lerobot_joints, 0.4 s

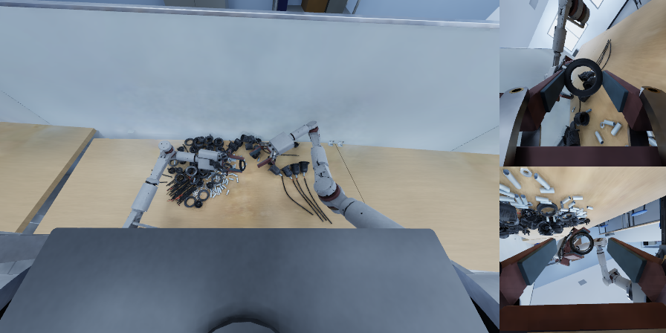R joints 140 -104 -43 -33 16 121 69, 508 -28 117, -46 85 -26, -89 -43 16, 73. L joints -97 -91 102 -88 -84 85 138, 483 30 116, -11 -99 -10, -58 14 -80, 55. Torso joints 553. Base. Head 0 60. Camera 117 -2 744, 50 -1 -87, 0 -100 1
{"right_j1.pos": 140.1, "right_j2.pos": -103.9, "right_j3.pos": -42.7, "right_j4.pos": -33.4, "right_j5.pos": 15.6, "right_j6.pos": 121.1, "right_j7.pos": 68.6, "right_grip.pos": 93, "left_j1.pos": -96.9, "left_j2.pos": -91.0, "left_j3.pos": 102.1, "left_j4.pos": -88.2, "left_j5.pos": -84.3, "left_j6.pos": 84.7, "left_j7.pos": 138.0, "left_grip.pos": 70, "t1.pos": 553.4, "forward.pos": 0.0, "left.pos": 0.0, "turn_left.pos": 0.0, "pan.pos": 0.0, "tilt.pos": 59.9}

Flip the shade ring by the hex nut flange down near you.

{"right_j1.pos": 140.1, "right_j2.pos": -103.5, "right_j3.pos": -44.3, "right_j4.pos": -32.6, "right_j5.pos": 18.3, "right_j6.pos": 120.7, "right_j7.pos": 69.5, "right_grip.pos": 92, "left_j1.pos": -97.3, "left_j2.pos": -92.0, "left_j3.pos": 101.0, "left_j4.pos": -86.1, "left_j5.pos": -86.0, "left_j6.pos": 84.6, "left_j7.pos": 140.6, "left_grip.pos": 56, "t1.pos": 553.4, "forward.pos": 0.0, "left.pos": 0.0, "turn_left.pos": 0.0, "pan.pos": 0.0, "tilt.pos": 59.9}
